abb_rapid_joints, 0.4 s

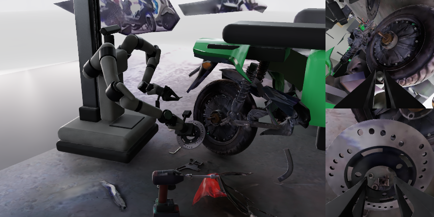R joints -42 37 -65 -81 21 2 -30, 492 -25 187, 24 70 -67, 97 -16 18, 49. L joints -49 63 -111 -129 -110 71 -43, 361 128 341, 96 -5 -27, -15 73 -67, 15. Camera 927 -1647 956, -33 88 -34, 94 35 0
T_ROB_R: MoveAbsJ [-42.3,37.0,-65.1,-81.0,21.1,1.9,-30.4], vmax, fine, tool0;
T_ROB_R: g_MoveTo 48.7;
T_ROB_L: MoveAbsJ [-48.8,63.0,-111.4,-129.0,-110.3,71.3,-43.0], vmax, fine, tool0;
T_ROB_L: g_MoveTo 14.5;

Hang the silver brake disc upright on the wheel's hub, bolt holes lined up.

T_ROB_R: MoveAbsJ [-36.3,35.6,-59.4,-83.6,30.9,-2.0,-23.0], vmax, fine, tool0;
T_ROB_R: g_MoveTo 66.8;
T_ROB_L: g_MoveTo 10.3;
